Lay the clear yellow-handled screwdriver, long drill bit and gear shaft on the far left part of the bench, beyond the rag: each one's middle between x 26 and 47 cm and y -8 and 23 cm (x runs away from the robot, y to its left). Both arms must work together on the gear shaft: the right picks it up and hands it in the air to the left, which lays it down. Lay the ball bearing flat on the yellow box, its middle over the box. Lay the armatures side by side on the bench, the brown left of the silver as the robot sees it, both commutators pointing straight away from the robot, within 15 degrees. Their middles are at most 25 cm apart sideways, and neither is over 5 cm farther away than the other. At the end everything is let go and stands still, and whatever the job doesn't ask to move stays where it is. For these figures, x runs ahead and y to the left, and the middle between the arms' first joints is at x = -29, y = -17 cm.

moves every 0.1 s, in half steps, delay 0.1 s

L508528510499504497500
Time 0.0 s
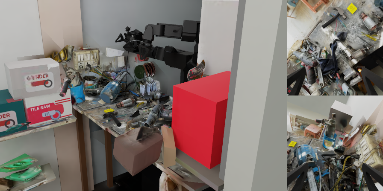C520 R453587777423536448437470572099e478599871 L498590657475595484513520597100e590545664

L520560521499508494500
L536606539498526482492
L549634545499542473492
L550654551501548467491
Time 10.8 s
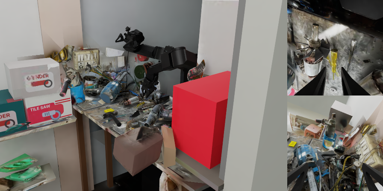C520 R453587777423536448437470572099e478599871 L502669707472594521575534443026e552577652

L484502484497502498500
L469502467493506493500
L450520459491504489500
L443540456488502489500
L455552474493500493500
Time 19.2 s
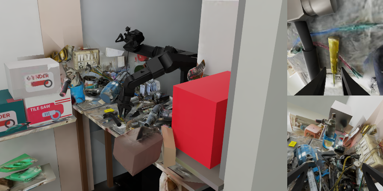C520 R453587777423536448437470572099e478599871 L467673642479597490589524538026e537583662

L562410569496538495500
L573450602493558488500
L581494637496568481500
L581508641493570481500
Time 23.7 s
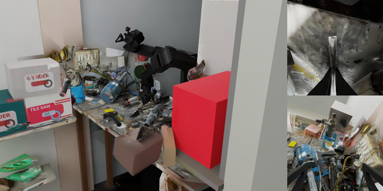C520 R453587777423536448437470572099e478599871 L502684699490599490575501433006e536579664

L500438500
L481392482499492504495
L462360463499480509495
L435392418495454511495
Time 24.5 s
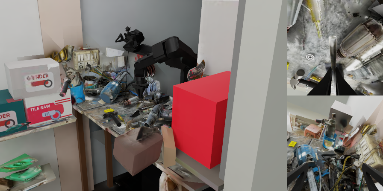C520 R453587777423536448437470572099e478599871 L489661676498599488598500481006e542567666

L415500358496422502495
L415530375492428504495
L421558389489434505495e422594522
L456584429493458500495e446598502
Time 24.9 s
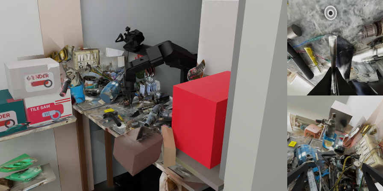C520 R453587777423536448437470572099e478599871 L476666652504599489594500533006e534577668

L477590465496482502495
L489554498
L491528506
L486512503
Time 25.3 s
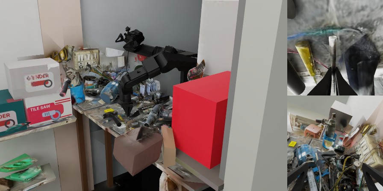C520 R453587777423536448437470572099e478599871 L475681647506599487591500541006e528589667

L487512505
L489512509
L491508510
L489500509
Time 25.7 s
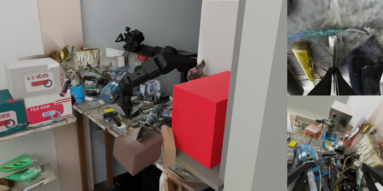C520 R453587777423536448437470572099e478599871 L475683646506599487591500541006e527591667

L488496511
L488496511
L488496511
L490496508
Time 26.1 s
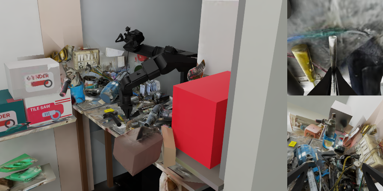C520 R453587777423536448437470572099e478599871 L474683647505599487591500541006e527591667

L496498502
hold
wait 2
L500498500500500500515
L500500500500500500515
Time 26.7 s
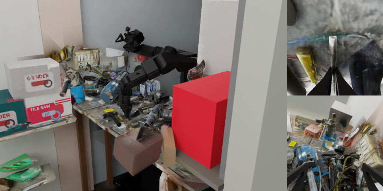C520 R453587777423536448437470572099e478599871 L474683648505599487591501541008e527591668

L500500500500500500512
hold
hold
hold
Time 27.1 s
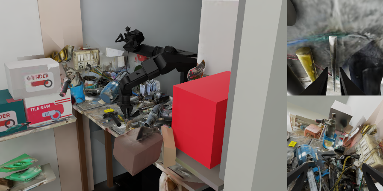C520 R453587777423536448437470572099e476596868 L474683648505599487591501541020e527590668

hold
R519492479501500498495 L499476502
R537484460501500498495 L499452502
R570480414505488496489 L502414489498516506500
R584492400511488488492 L504378469494532513500
R579520401517488490487 L514366461499542519500
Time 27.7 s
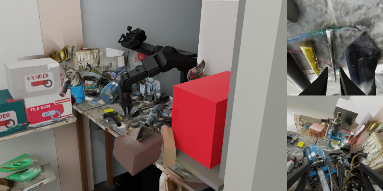C520 R463584765427543447435476572086e471583854 L474671646502599485596503528020e532584666

R568560399520486482491 L525378449497554519500
R542606420521488476486 L530398467505552518500
R527620431520488477491 L526406479503552517500
R511640452519490472487e450540413 L520420485499536512500
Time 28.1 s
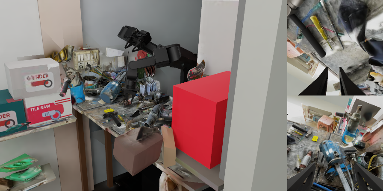C520 R473599748438558447426480564067e465570831 L478650635483597484598515489020e548572657

R506638456517488475492e450562430 L523436487501518506500
R502634465517490475486 L514468486499508502500
R502640465519490472491 L514490490
R497638462516492472487 L512496493
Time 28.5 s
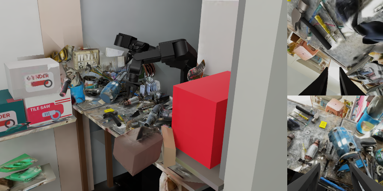C520 R473625739454573449418487556049e456584819 L480643634480597486597517481020e555567657

R492636461515494471492 L508494496
R492634461513494473500 L509494494
R490632462513496473500 L506492494
R487616462508500481500 L502494497
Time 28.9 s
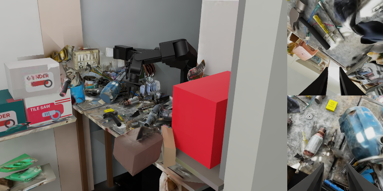C520 R472652732471584454413496549040e450604814 L481642633480597486597517481020e555567656

R486604464506502487500
R490580472504500493500
R487564479
R492534490
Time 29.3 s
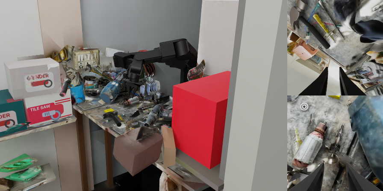C520 R470667726475586455413501549040e449616811 L481642633480597486597517481020e555566656

R498518496
R502506497
R502504497
R502506497
R501506498
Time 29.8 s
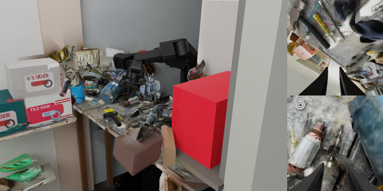C520 R470669726475586456413501550040e449618810 L481642633480597486597517481020e555566656

R501504498
R502504501
hold
hold
hold
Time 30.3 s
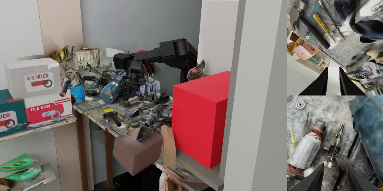C520 R470669725475587456413501550040e449619810 L481642633480597486597517481020e555566656

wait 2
R496520488
R493540478
R491558474
R500500500500500500500
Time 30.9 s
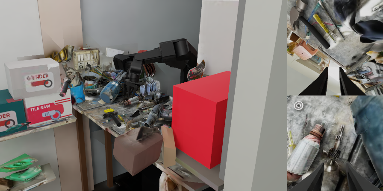C520 R468671722474585453413500548040e449620809 L481642633480597486597517481020e555566656

R500500500500500500500
R513492495496492502500
R504496498
R502494501
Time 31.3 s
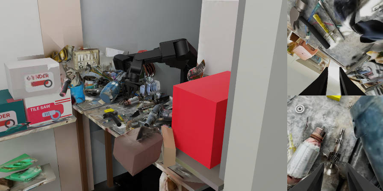C520 R468671722474585453413500549040e449619809 L481642633480597486597517481020e555566656

R502492501
R502492501
R502494501
R502494501
R502494501
R508472503502494501500
R514450505502488504500
R511446498508462517500
R507462497515442524500
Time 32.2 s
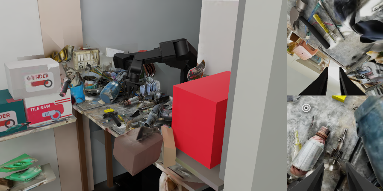C520 R473665721479585452406495533040e449614809 L481642633480597486597517481020e555566656

R489478505520442528500
R480482501520444528500
R479482495517444528500
R480482494517446528500
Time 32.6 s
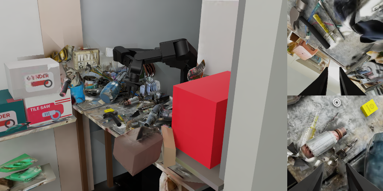C520 R476662721485588456405476483040e450601810 L481642633480597486597517481020e555566656

R483482493517446528500
R486480488517442528500
R492482483517440528500
R492482480517442528500
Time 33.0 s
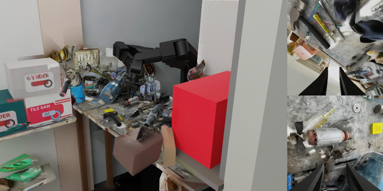C520 R476660721487591462429464439040e452592807 L481642633480597486597517481020e555566656

R490490486518440527500
R487494491517440528500e509472465
R482500498518442527500e507482471
R487502498516440523500
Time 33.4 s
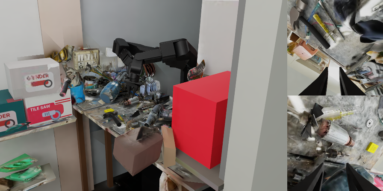C520 R476662722486594470474467409040e453586800 L481642633480597486597517481020e555566656

R487498494515440524500
R490494493515440524500
R496496492515440524500
R500500493514438522500
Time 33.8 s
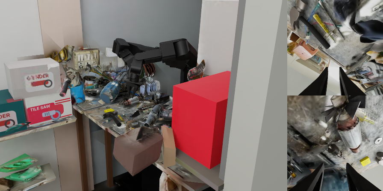C520 R472663723480595475524480405040e454586795 L481642633480597486597517481020e555566656

R507510497517436521500
R519518501519436518500e513478470
R520524499514450512500e523448465
R498528513513466516500
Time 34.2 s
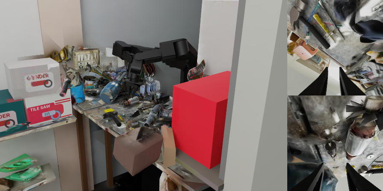C520 R472667722477594476563495422040e454588790 L481642633480597486597517481020e555566656

R493520507506486509500
R502512511507498500500
R507500497
hold
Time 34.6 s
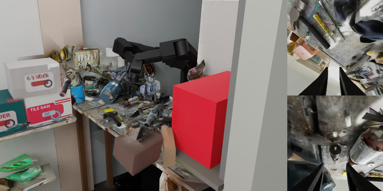C520 R471669723476594477567499426040e456583787 L481642633480597486597517481020e555566656

hold
hold
R494520494
R488542489
R483558489
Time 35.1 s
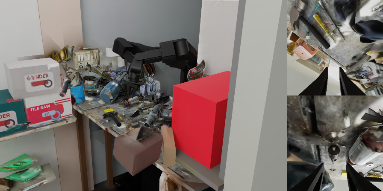C520 R470671721475594476568499427040e456585786 L481642633480597486597517481020e555566656

R484566492
R487548491
R487530494
R490516493
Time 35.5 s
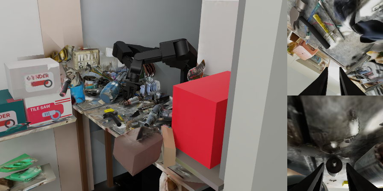C520 R468681720476594477568499427040e455590783 L481642633480597486597517481020e555566656

R492512497
R496508499
R498506499
R498504499
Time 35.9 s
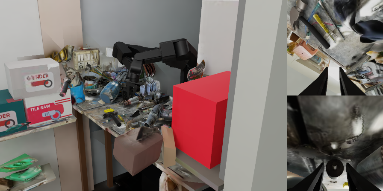C520 R468682720476594477567499426040e455591782 L481642633480597486597517481020e555566656

R498504499
hold
hold
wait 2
R500500500500500500460
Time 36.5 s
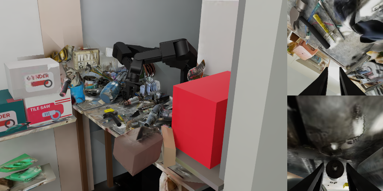C520 R467682720476594477567499426040e455592782 L481642633480597486597517481020e555566656

R500500500499500502460
R500500500500500500472
R503500499501500498472
R500498500500500500472
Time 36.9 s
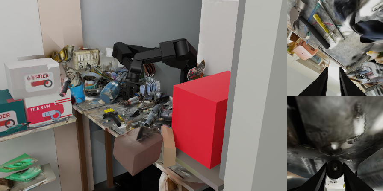C520 R467682719475594477567500426029e455592782 L481642633480597486597517481020e556566656

R508492513 L491486528504506505500
R515486524 L485474555507512507500
R517460518 L472452595519532522510
R508436503497500498490 L464438618528548533510
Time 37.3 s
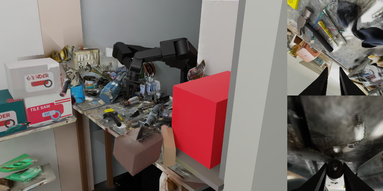C520 R470682723476595479567501426029e455590785 L476638643471596495593526473024e558565656

R498404470472498484490 L473438626533552534513
R496386449454498469490 L473442622533552534508
R483386457445504463490 L473452619529548532506
R488396453443504459490 L471460611527542528500
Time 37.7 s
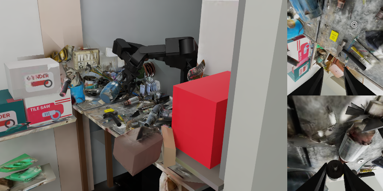C520 R473665715498590457566469432029e454587797 L469624668452582530567557452037e564563654

R489400449444504458490 L476492583517524514500
R489408452445504456490e491538571 L476526556506508502500
R488410453448504455490e493542553 L488536535503504495500e469506510
R484408456449504458490 L497528527503504495500e480502508
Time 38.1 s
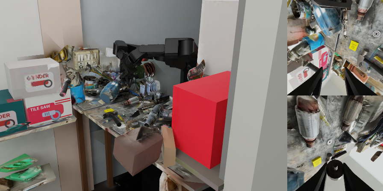C520 R474646704524564427550427453029e452593811 L464621680449575542556566450038e564564653

R482422462461504472490 L502520504
R485440473481504485490 L502512501
R488458485490504493490 L502510504
R495468489493502500490 L501510503
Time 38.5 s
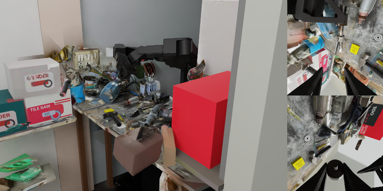C520 R473637699531546417537414465029e451598814 L464622681450576542557565450038e562564654

R499482497 L501508503
R499482497 L501506503
R499482497 L501506503
R499482497 L501506503
R499482497 L501506503
R499486497 L502504501
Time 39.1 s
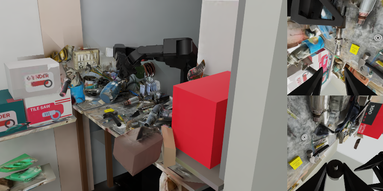C520 R473636699531546417537413466029e451598814 L465622681450576542557565450038e562564654

R498490499 L502504501
R500496500 L500504500
L500504500
hold
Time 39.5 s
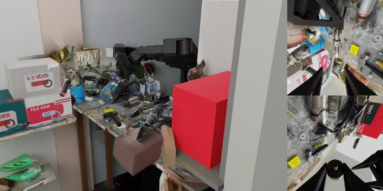C520 R473635698531545416537413466029e451598814 L465623681450576542557565450038e562564654

hold
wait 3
L493514507
L486528514
L482544527
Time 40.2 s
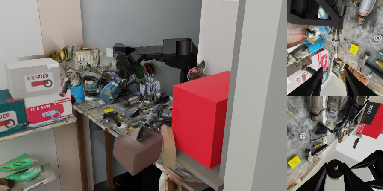C520 R473634698530545416537413467029e451598814 L463625682450576541557565450038e560566654

L480546530
L483536525
L487528520
L493510510
